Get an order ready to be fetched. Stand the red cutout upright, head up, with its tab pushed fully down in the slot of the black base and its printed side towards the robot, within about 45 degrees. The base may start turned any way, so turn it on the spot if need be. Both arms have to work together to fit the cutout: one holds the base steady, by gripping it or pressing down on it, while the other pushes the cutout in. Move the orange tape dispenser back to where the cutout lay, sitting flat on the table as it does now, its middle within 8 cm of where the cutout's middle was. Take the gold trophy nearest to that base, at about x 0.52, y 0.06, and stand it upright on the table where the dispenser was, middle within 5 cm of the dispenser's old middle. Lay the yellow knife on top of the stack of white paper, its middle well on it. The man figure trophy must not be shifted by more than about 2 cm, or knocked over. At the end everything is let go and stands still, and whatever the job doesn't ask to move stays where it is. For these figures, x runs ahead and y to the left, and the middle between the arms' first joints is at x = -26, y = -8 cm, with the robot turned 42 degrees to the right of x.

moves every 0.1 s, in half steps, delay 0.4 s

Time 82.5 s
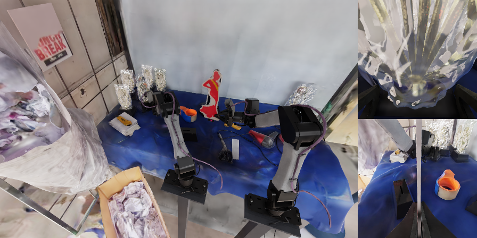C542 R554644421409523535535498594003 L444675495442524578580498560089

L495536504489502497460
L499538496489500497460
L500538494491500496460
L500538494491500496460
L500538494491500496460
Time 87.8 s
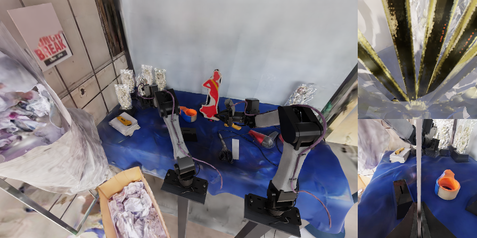C542 R554644421409523535535498594003 L443668492445536575581504558075

L505366526549500511490
L518368497548500509490
L529368469546502510490
L538366450548504509490
L526356480551502513490
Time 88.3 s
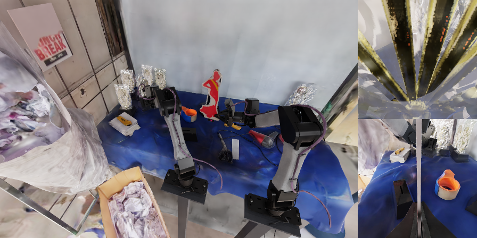C542 R554644421409523535535498594003 L444665490445535575582504558075

L512352513556502513490
L502356535556500513490
L503368532551500511490
L515378502549508511490
L528384475546516510490
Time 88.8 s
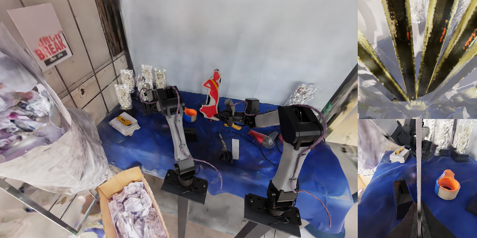C542 R554644421409523535535498594003 L449665478446537575582504557075

L534386457546522510490
L536382459547528512490
L528380461551532513490
L525382462550534515490
L527390463547536514490
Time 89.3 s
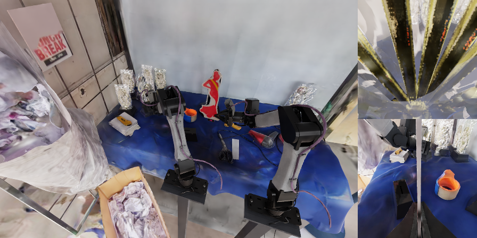C542 R554644421409523535535498594003 L455666471452538579586503551075

L531394464547540514490
L536396465546540514490
L537398462546542514490
L539402462544542515490
L540406464542544515490
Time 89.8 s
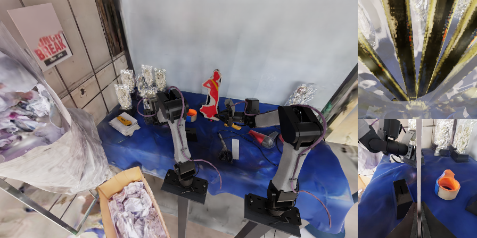C542 R554644421409523535535498594003 L460668455468539586594500535075

L541412461540544516490
L543418461538546516490
L541424461538544516490
L539438468535542515490
L534452474533538515490
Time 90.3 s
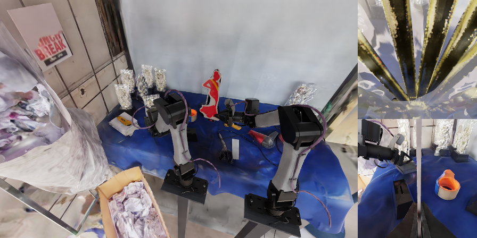C542 R554644421409523535535498594003 L467670441488538592599495515075

L526464490532530516490
L516476506532522516490
L509482516527516513490
L502484516524510510490
L501492510516506504490
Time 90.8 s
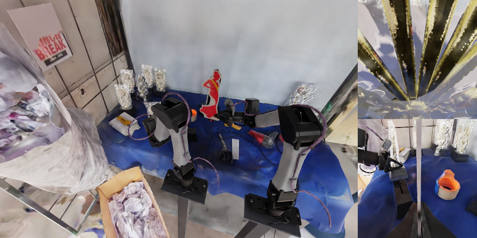C542 R554644421409523535535498594003 L473672429506535594600492497075

L502500508513504501490
L502506506510502497490
L502508506507500496490
L501512504505500496490
L503502503
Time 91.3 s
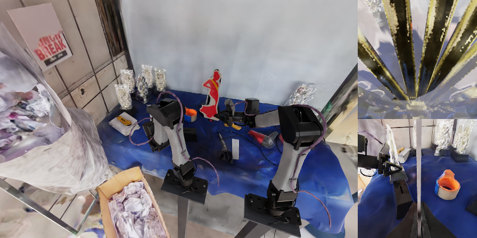C542 R554644421409523535535498594003 L474674430510530595600498490075

L501492502
L502492501
L501492502
L501492502
L501492504505498496490
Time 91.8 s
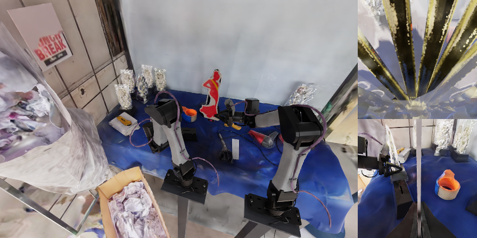C542 R554644421409523535535498594003 L474675430511528596599498489075

L501494504505498496490
L501492504505498496490
L501492504505498496490
L501492504505498496490
L501492504505498496490
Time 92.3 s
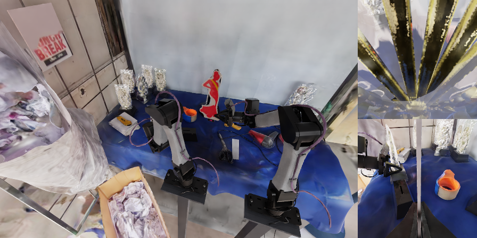C542 R554644421409523535535498594003 L475675430511528595599498489075

L499492504505498496490
L499492504505498496490
L499492502505498496490
L499492504505498496490
L499492504505498496490
L499492504
L499492504505498496490
L499492504505498496490
L499494504
L499494504
L499494504
L499494504
L497494505
L497494505
L497494505
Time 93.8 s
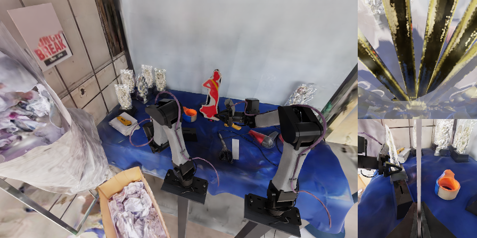C542 R554644421409523535535498594003 L475675430510528595599497490075

L499494504
L499494504504500499516
L499494502502500499516
L499494502502500501515
L499494502
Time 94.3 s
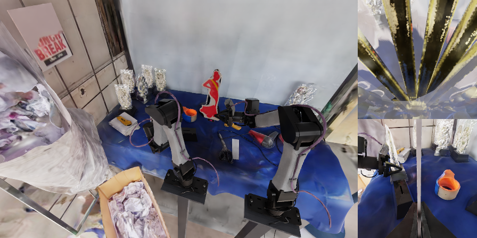C542 R554644421409523535535498594003 L475675430510528596599496491075

L499494504
L499494502
R492500500499498498498 L498490499
R486500502499496498498 L498486494
R468500503499492496498 L499474473
R452498507498488494498 L497462453
R442500508500484494498 L496454433
R441512506496486493498 L499460421501508504500
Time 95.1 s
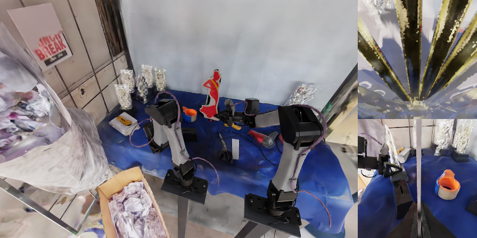C542 R555644421409523534535499594003 L475675430510528596599496491089

R450522506494488493498 L508470417498512501500
R466524503494492493498 L512484439498514499500
R456520506496490493498 L545486454491516496461
R444516509495488491498 L570488462484516496461
R437514512495486491498 L588482479481512497479
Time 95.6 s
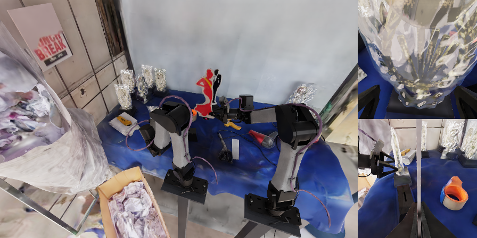C542 R545641422407525527527497596003 L471666417505526596600498495089

R438518507495486491498 L598492500476508496500
R449522504493488491498 L599514514471504492500
R454526505493488490498 L589524506468496490500
R454524505493488490498 L577524499471488494500
R451522503495488491498 L572520496474486495500
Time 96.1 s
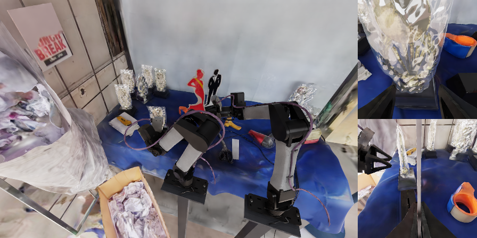C542 R535641423406527518518497598003 L481658413512529595599502487051

R463522500496492493498 L544520494480484495500
R465528500494492493498 L536526494482482497500
R465532502494492493498 L531528493485482498500
R464532506496492493498 L543524496487486499500
R471528502496494493498 L524512497492486502500
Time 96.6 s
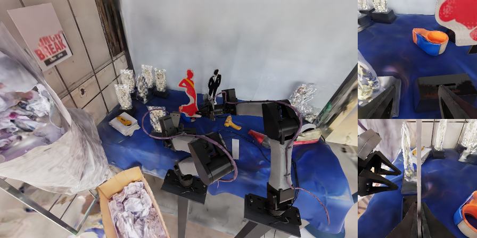C542 R527641424405531511510497599003 L503658415518541590598499481051

R479532500496496495498 L502516508496484501500
R485534500496498495498 L493520512499486502500
R486536502 L493518519501490502500
R486536502 L498510521503494503500
R486532502 L499496525509494504500
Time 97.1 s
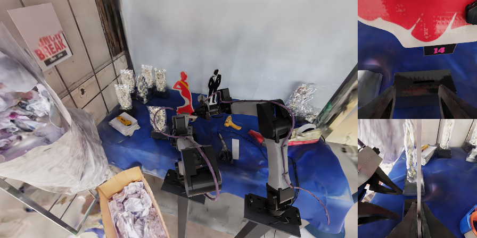C542 R522644424406533506506498600003 L511663415515548587599496484051

R488528501499496498498 L500488523511496503500
R488530503 L499490519511496503500
R490532503 L496494514511496503500
R490530503 L497498511509498504500
R490522503 L496494509509498502500
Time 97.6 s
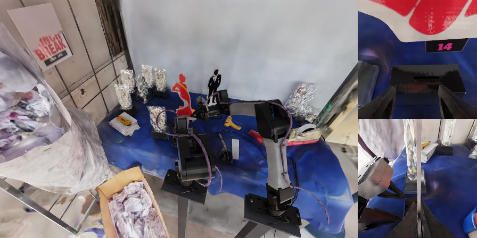C542 R521647424406534506506500600003 L511669416512552584599496489051

R490516501 L497486511509500502500
R490516501 L499482511511500503500
R490516501 L498486509509500502500
R490516501 L498488507507500502500
R492516500 L498488507505500503500
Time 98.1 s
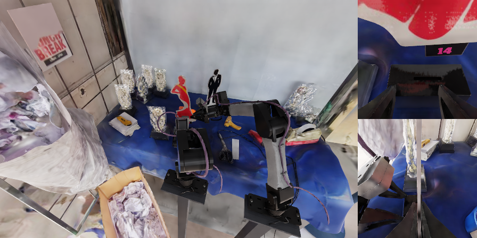C542 R521649424406535505506500600003 L511671417511551585599496490051

R492516500 L500488506505500503500
R492516500 L500488506505500503500
R492516500 L497488505505498503500
R492516500 L497488505
R491514498 L500488506
R491506498 L500488506
R494498500 L500488506
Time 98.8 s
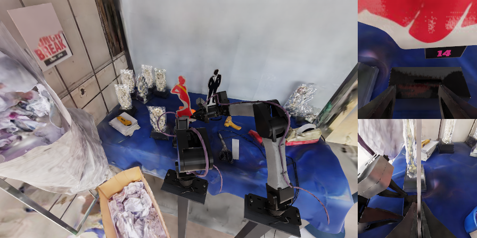C542 R521650424406535505505500600003 L511671417511550586599496490051

R496494501 L497488505
R499494502 L497488505
R499496502 L497488505
R499496502 L498488507
R498496501 L498488507
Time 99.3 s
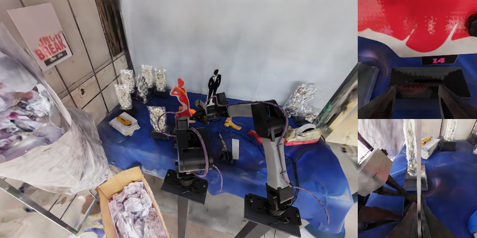C542 R521652424407535504505501600003 L511671417510551586599496490051

R498496501 L498488507
R499496502 L499488504
R498496501 L499488504
R498496501 L499488504
R498496501 L499490504
R498496501 L499490504
R498496501 L499490504
R493512491 L502502506501500502500
R491530482502496501498 L502514508496500501500
R491540482 L502520508
R496548485 L500516506
R500542492 L500512500501500502500
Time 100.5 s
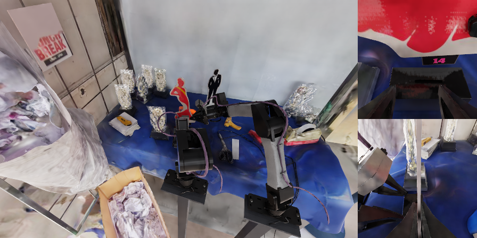C542 R520652424406535504505500600003 L511671417510550586600497491051

R505532495 L500520492496500501500
R505524495 L500528485490500501500
R505520495 L501530483488500501500
R505520495 L502536479485500500500
R506522492 L501542475484500500500
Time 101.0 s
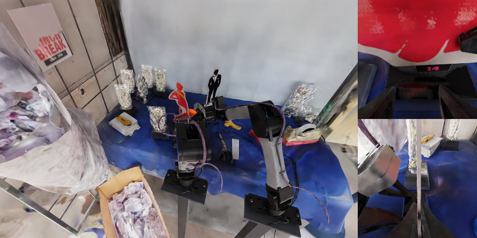C542 R519657422406534503503498600003 L511674418510552585600497491051

R506522492 L502546470479500500500
R506522492 L501550466477500500500
R506522492 L502556462475500499500
R506522492 L502558462473500499500
R506520492 L502558462473500499500
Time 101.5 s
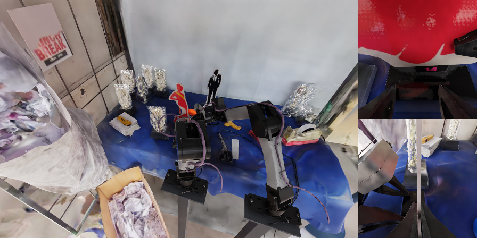C542 R519658423406534504503497600003 L511674418510551585600497491051

R506520492 L504558462473500499500
R506518492 L502556462473500499500
R506518492 L502556462473500499500
R508516492 L502558462473500499500
R508516492 L502558462473500499500
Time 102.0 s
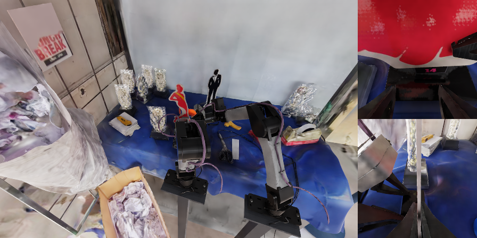C542 R519659423406534504503497600003 L511674418510551585600497491051

R506516492 L502558462473500499500
R506516492 L502556462473500499500
R506516492 L502556462473500499500
R508516492 L502554462475500499500
R508516492 L502554462475500499500
R506514492 L502554462475500499500
R505512495 L502554462475500499500
R505510495 L502554462475500499500
R505510495 L504554462475500499500
R505510495 L504554462475500499500
R505510495 L502554462475500499500
R505510495 L502554462475500499500
R505510495 L502554462475500499500
R505510495 L504554462475500499500
R505510495 L504554462475500499500
R505510495 L502554462475500499500
R505510495 L502554462475500499500
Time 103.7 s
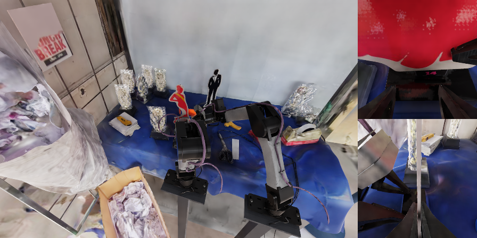C542 R519660422406534504503497600003 L511674418510551585600497491051

R505510495 L502554462475500499500
R503510495 L502554462475500499500
R503510495 L504556462473500499500
R503508495 L504556462473500499500
R503508495 L502550464477500498500
R503508495 L502550464477500498500
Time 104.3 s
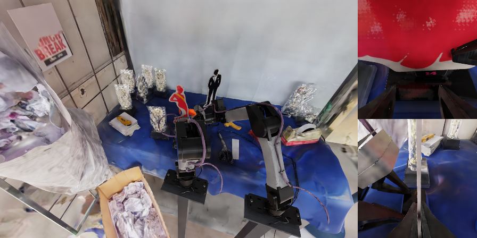C542 R519660422406534503502497600003 L511674418509551585600497491050

R504506491496498499498 L503550466477500498500
R506502490494496502498 L503550466475500499500
R503502487494496500498 L503550466475500499500
R502504485492496500498 L503550466475500499500
R500504485492498500498 L503550466475500499500
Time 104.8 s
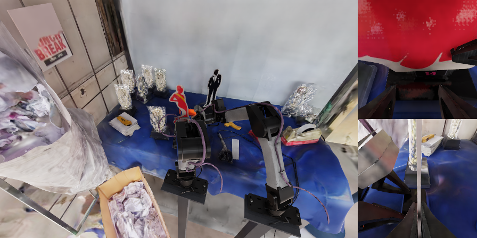C542 R519660422406533503502497600003 L511674418509551586600497491050

R500504485492498500498 L503550466475500499500
R498498486494496500498 L501550466475500499500
R500498485492496500498 L503550466475500499500
R499498482492496500498 L503550466475500499500
R498498480490496501498 L503548466475500499500
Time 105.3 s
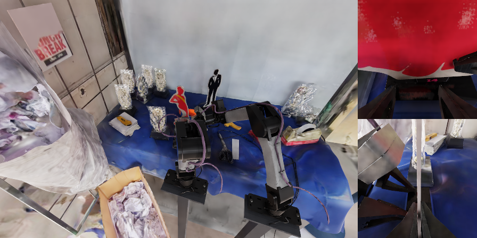C542 R519661420406533501501499600003 L511674418509551586600497491050

R498498478490496501498 L503548466475500499500
R497498476488496501498 L503550466475500499500
R493498483492498500498 L503550466475500499500
R492498492496500499498 L503550466475500499500
R491500496499500502498 L503550466475500499500
R492502502502502506498 L503550466475500499500
R496510501501502512498 L503550466475500499500
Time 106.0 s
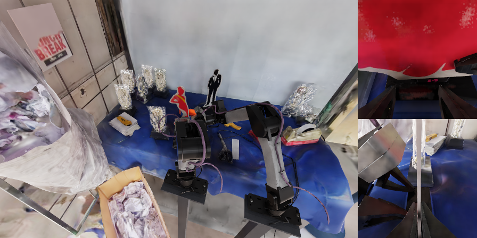C542 R519661420405533501500498600003 L511674418509551586600498490050

R501518502502502516498 L503550466475500499500
R503528503497504513498 L503548466477500498500
R505522503495502512498 L503548466477500498500
R505518503494502508498 L503550466475498499500
R507522502493504504498 L503550466477500498500
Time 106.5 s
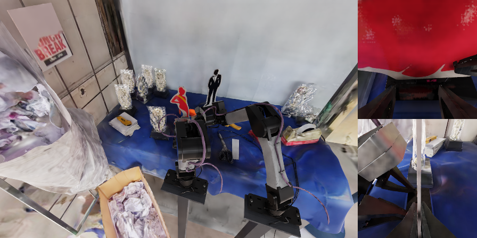C542 R519663420404530503502497600003 L511674418509551586600498490050

R506524500490504503498 L501548466477500498500
R506530500487504499498 L503548466477500498500
R506534498484504496498 L503550466474500497500
R505540496484506494498 L505548465477500498500
R505542496481506493498 L503550466477500498500
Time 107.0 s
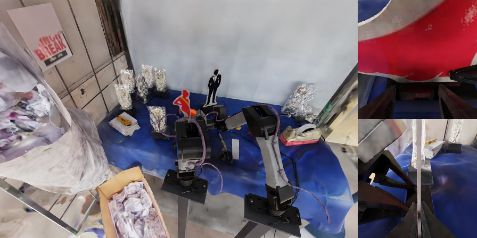C542 R520665420403523503502496600003 L511674418509551586600498490050

R505542496481506493498 L503548466476500496500
R506542498481506493498 L503548466476500496500
R505542496483506492498 L503548466474500497500
R505542496483506492498 L505548465475500499500
R505542496483506492498 L503550466475500499500
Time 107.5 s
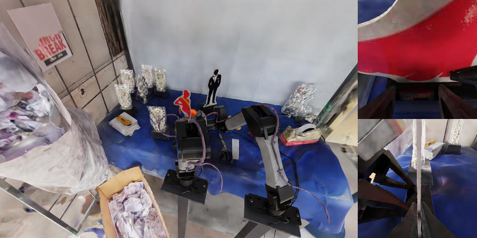C542 R520666420403522502502496600003 L511674418509551586600498490050

R506542498483506492498 L503550466474500497500
R506542498483506492498 L503550466474500497500
R505542496483506492498 L503548466474500497500
R505542496483506490498 L505550465474500497500
R505542496483506490498 L503550466475500499500
R508542498483506492498 L503550466474500497500
R508542498483506492498 L503548466476500496500
R505542496483506490498 L503548466474500497500
R505542496483506490498 L505548465475500499500
R505542496483506492498 L505550465475500499500
R508540498483506492498 L503550466474500497500
R508542498483506490498 L503550466474500497500
R505542496483506490498 L503548466474500497500
R505542496483506492498 L503550466474500497500
R505542496481506491498 L503550466475500499500
R508542498483506490498 L503550466474500497500
R506542498483506492498 L505548465475500499500
R505540496483506492498 L503548466474500497500
R505540496483506492498 L503550466474500497500
R505542496483506490498 L502552464474500497500
R504516499491504496498 L505550465474500497500
R500492500500500500498 L505550465474500497500
R500490500500500500528 L503550466475500499500
R499486498500500500528 L503548466474500497500
R508482500500500500520 L503548466474500497500
R515476500 L503548466474500497500
R533464499 L503542466477500498500
R550450500 L503534466479500498500
R569430501507504502540 L503518466481500497500
R577412501509508504540 L501498468485500498500
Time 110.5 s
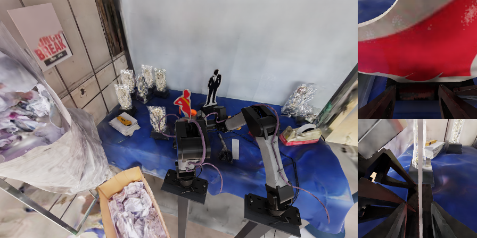C542 R521666419403522501501498600029 L511674418509551586600498490050

R560420498511506503540 L501496475487500497500
R556426492509510502521 L498474486494500500500
R559432489508512500512 L494444500506500500500
R563434486506516500500 L491422513515500500500
R567428494508518500500 L483400513517500501539
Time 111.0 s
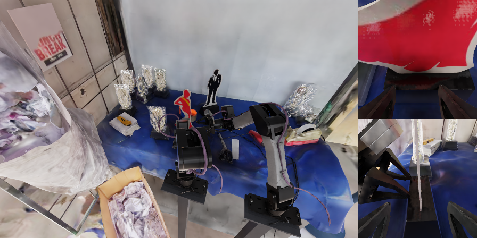C542 R533661419403522505505500600077 L511675413510557582599497490050

R567426496509520502500 L481396505515502500539
R555434497508518500500 L482402501513504501521
R539448499506514500500 L485412498511506501500
R523456502506510500500 L490428494506508500500
R518466503504508499500 L492434494504508501500
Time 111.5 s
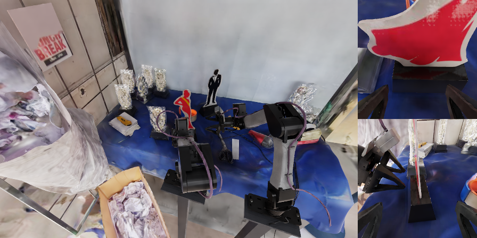C542 R545653416404522514514499599088 L508667411507556582600497494088

R515468502504508499500 L493432498509510502500
R514464504504508499500 L496434501511510503500
R514464504506508498500 L497438505512510505500
R510466506506508498500 L500438506514508504500
R508470506504506499500 L498436509516508504500
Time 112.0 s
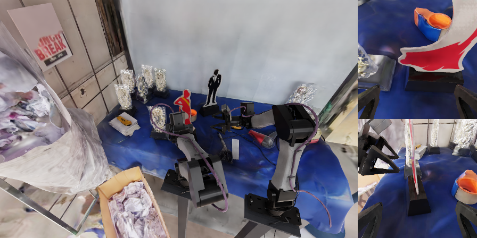C542 R551650415404522519519499598088 L504658409507557582600495495089

R508472506504506499500 L496436507516506504500
R507472509504506499500 L494436508516506504500
R507472509506506498500 L496436509516506506500
R507472509506506500500 L499440513516506506500
R507472509506506500500 L502446514516506506500
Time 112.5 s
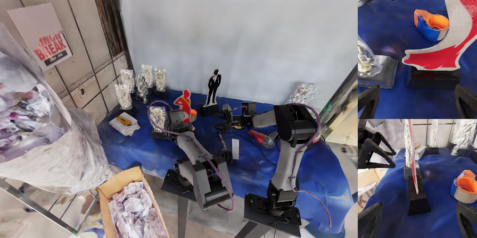C542 R551649415404522519519499598088 L503655407508558581600494494089

R507472509506506500500 L502448514518506505500
R507470509506506500500 L502448514518506505500
R507470509508506500500 L500448515519506507500
R505472509508506498500 L500450515519506507500
R504476507508504498500 L500450515516506506500
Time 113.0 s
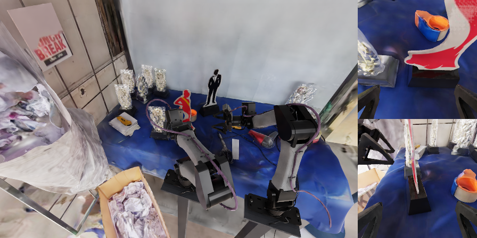C542 R551649415404522519520499598088 L503654406509558581600494494089

R504478507506504498500 L500450515516504506500
R504480507506504498500 L498450515516504506500
R504480507506504498500 L498450515518504505500
R504480507506504498500 L498448515518504505500
R504480507506504498500 L498448515518504505500
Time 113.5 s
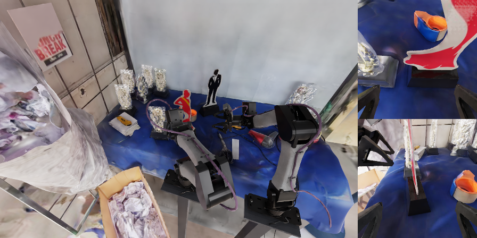C542 R552648415404522520520499598088 L503654406509558581600494493089

R504480507506504498500 L499448517518504505500
R504482507506504498500 L498450515519504507500
R504486507 L498448515519504507500
R502492506 L498448515519504507500
R502498506 L498450515518504505500
R499498504 L498450515516504506500
R499496504 L499450517516504506500
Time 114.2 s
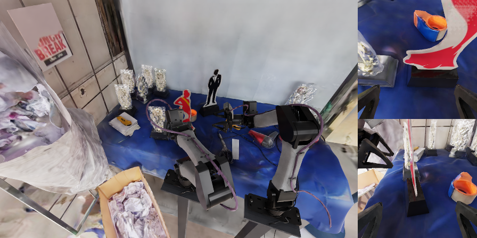C542 R552646415405521521521497598088 L503653406509558581600494493089

R499496504 L499450517516504506500
R499496504 L499450517518504505500
R499496504 L497450518518504505500
R499496504 L497450518518504505500
R499496504 L499450517516504506500
R499496504 L499450517517504508500
R499496504 L499450517517504508500
R501496502 L496450516517504508500
L496450516517502508500
L496450516516504506500
L499450517516504506500
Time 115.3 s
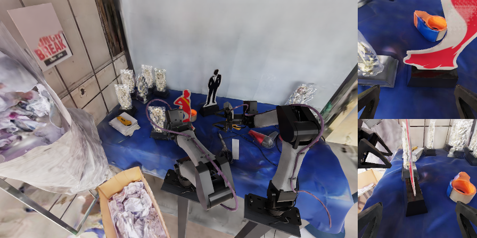C542 R552646416405522522522496598088 L503653406509558581600494493089

L497450518518504505500
L499450517518504505500
L499450517518504505500
L499450517516504506500
L499450517516504506500
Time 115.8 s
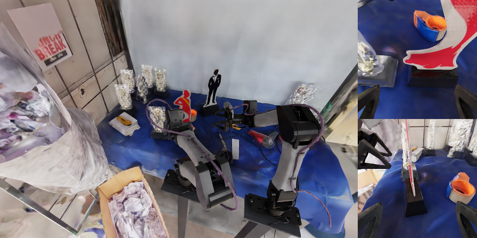C542 R552646416405522522522496598088 L503653406510558581600494493089

done
